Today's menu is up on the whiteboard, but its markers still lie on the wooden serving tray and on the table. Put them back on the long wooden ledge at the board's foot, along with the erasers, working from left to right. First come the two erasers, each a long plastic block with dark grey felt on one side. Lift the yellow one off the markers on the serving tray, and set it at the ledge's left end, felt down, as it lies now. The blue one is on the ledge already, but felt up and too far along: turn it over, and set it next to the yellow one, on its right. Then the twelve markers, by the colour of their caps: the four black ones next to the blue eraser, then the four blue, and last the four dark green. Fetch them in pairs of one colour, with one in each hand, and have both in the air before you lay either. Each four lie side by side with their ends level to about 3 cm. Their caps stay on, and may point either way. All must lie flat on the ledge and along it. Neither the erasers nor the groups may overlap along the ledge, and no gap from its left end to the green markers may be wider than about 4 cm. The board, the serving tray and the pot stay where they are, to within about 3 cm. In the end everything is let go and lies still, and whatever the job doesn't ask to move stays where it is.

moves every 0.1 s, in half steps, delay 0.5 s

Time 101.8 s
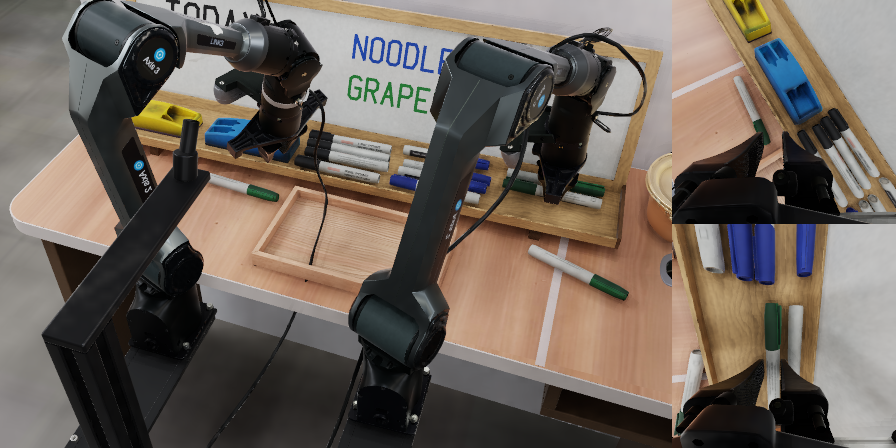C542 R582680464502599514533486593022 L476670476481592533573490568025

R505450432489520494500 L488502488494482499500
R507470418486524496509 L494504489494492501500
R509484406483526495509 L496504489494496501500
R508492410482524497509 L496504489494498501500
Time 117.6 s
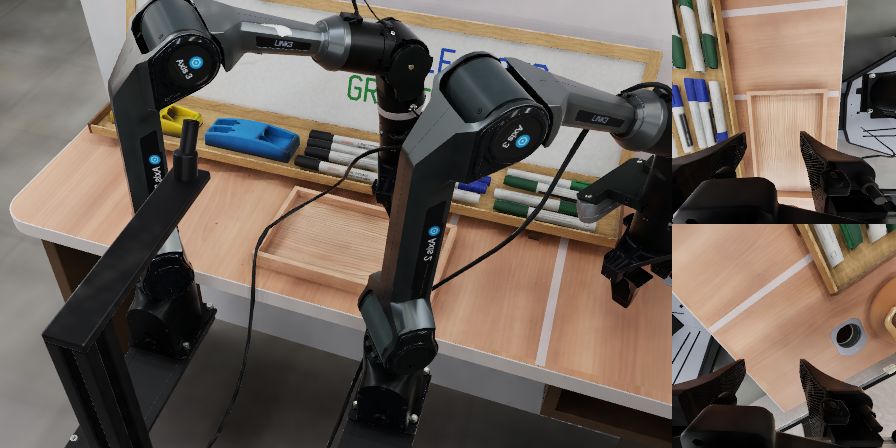C542 R595668407501600501580498559069 L527664440512599504464508407068

L483502505
L483502505
L483500505
L485500504
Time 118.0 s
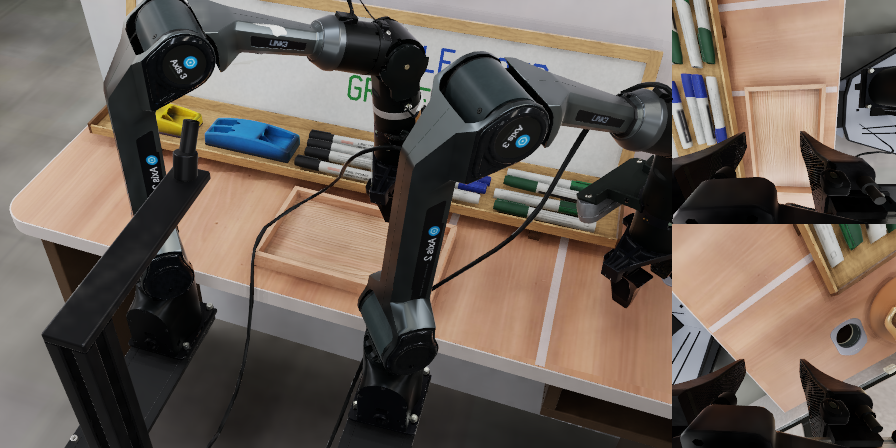C542 R595668407501600501580498559069 L525664440511599504464508407068

L489500502
L496500501
hold
hold
hold
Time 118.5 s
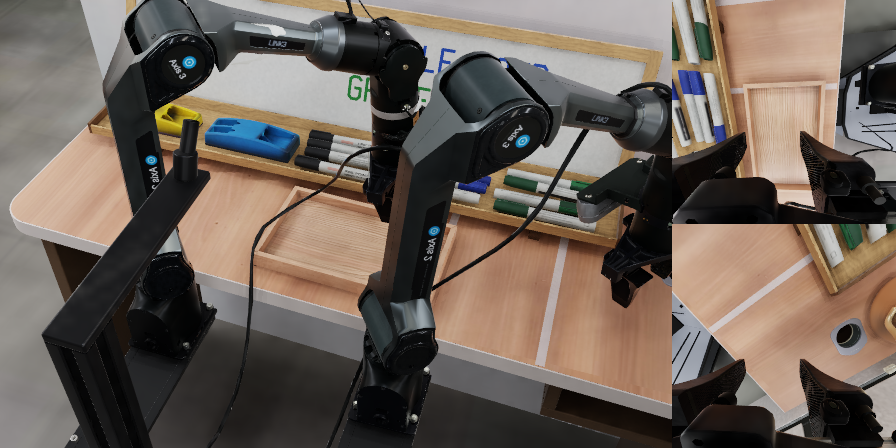C542 R595668407501600501580498559069 L524664440510599504464508407068

hold
hold
hold
hold
